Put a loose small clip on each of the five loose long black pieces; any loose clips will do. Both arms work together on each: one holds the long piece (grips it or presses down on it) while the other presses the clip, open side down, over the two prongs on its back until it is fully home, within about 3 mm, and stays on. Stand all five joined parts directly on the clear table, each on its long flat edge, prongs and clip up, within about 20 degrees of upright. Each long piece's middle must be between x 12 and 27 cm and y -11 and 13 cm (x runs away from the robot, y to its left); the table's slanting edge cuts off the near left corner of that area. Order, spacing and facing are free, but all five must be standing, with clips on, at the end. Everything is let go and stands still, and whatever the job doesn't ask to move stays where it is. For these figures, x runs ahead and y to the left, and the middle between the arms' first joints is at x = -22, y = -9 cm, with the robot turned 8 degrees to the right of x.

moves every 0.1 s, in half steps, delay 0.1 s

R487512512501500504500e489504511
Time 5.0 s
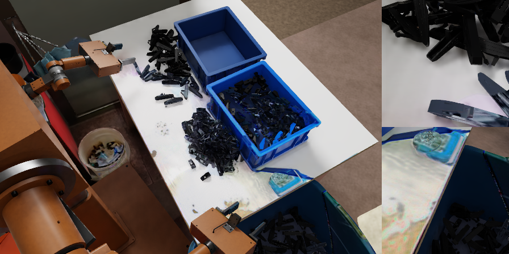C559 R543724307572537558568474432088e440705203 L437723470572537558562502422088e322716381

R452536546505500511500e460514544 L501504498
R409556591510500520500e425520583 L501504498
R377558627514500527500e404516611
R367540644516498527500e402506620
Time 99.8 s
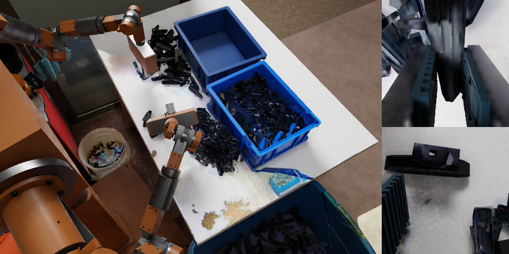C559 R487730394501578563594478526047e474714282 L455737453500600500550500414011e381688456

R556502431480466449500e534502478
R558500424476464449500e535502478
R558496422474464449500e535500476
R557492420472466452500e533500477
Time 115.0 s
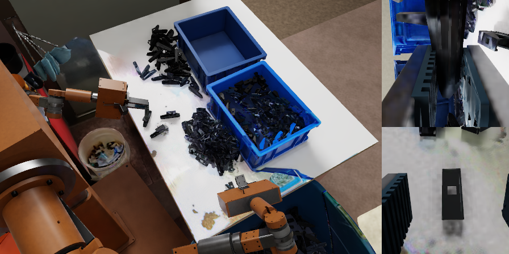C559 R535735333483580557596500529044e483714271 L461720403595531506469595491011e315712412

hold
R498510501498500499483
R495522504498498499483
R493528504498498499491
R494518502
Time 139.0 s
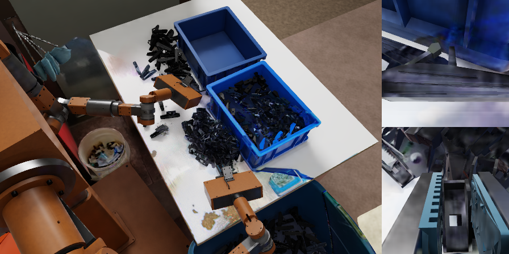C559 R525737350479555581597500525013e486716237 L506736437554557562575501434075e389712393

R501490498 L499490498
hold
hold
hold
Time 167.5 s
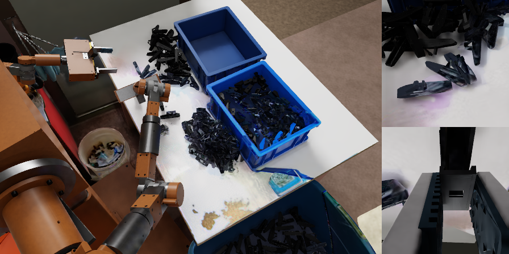C559 R446734432476577558411506456013e473696313 L427715452589533531528513405088e282687421

hold
R504512499
R506524498
R503518497
R501512498501500502500
R502512499
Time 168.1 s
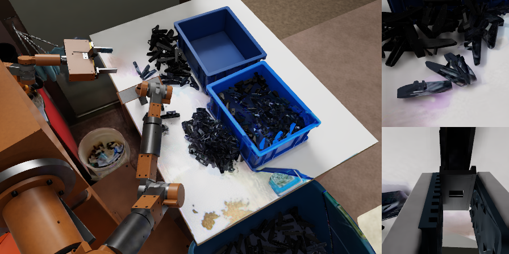C559 R447737432476577559411506456013e473697312 L427715452589533531528513405088e282687421

R502512499
R500508500e487502499
R500508500e487502499
R500506500
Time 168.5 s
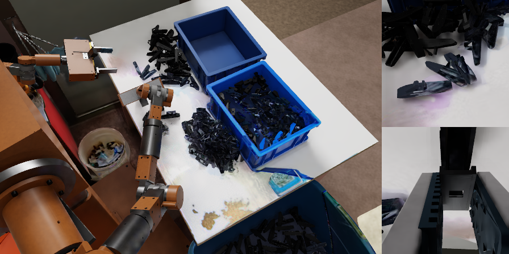C559 R448739432476577559410506456013e472697312 L427715452589533531528513405088e282687421

R500504500500500500515
R500502500500500500515
R500500500500500500509
hold
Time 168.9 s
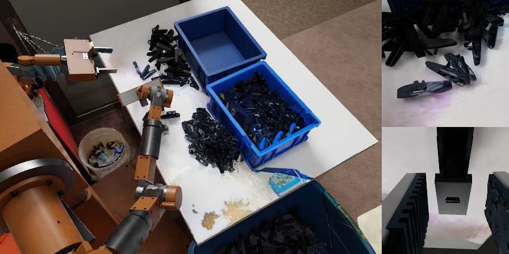C559 R448740432476577559410506456027e471697312 L427715452589533531528513405088e282687421

R502488499
R506478498
R504478499
R503478497500502500519
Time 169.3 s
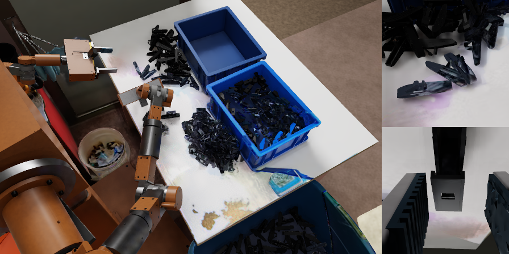C559 R448738431475577558411505456027e472697312 L427715452589533531528513405088e282687421

R503474497500500500519
R501470498500500500510
R501476498
R501476498
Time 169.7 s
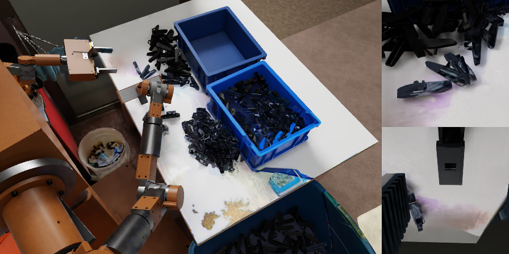C559 R448733430476578558410505456046e473697312 L427715452589533531528513405088e282687421

R503474497
R503472497e488498503
R501476498e486498504
R498486501
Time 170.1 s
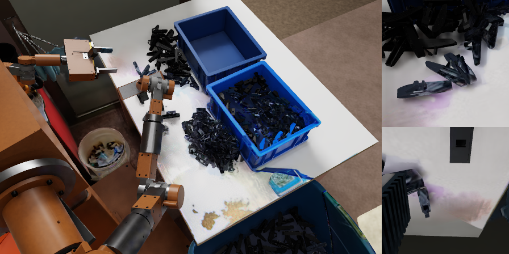C559 R450728430477578558410506457046e473696313 L427715452589533531528513405088e282687421

R500496500
hold
hold
R509498494e505504495
R532494475499502504500e521514480
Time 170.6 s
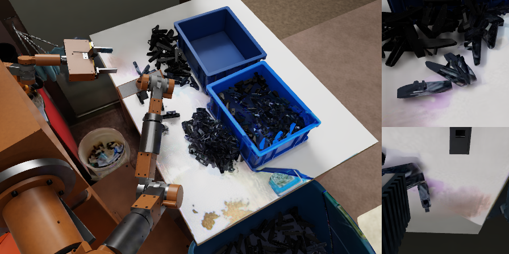C559 R450726430476577559410506456046e474697311 L427715452589533531528513405088e282687421

R567490449500504508500e538526458
R597488422501506510500e555536435
R612484395500504508500e564542416
R619480372501504504500e567540403
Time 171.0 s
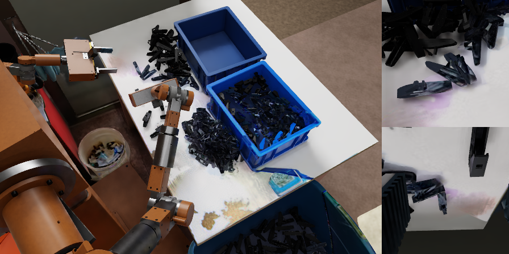C559 R467723414472576559409499458046e483703300 L427715452589533531528513405088e282687421

R615478359502502499500e566536393
R602478350501500496500e563530388
R584480353500498492500e554522392
R566484368499498490500e543514406
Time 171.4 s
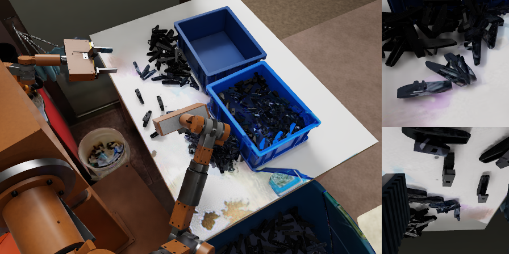C559 R488717383473576559409501458046e495709280 L427715452589533531528513405088e282687421

R545488397499498490500e532508425
R524494437498498492500e519502455
R510498477e508500485
R503498495
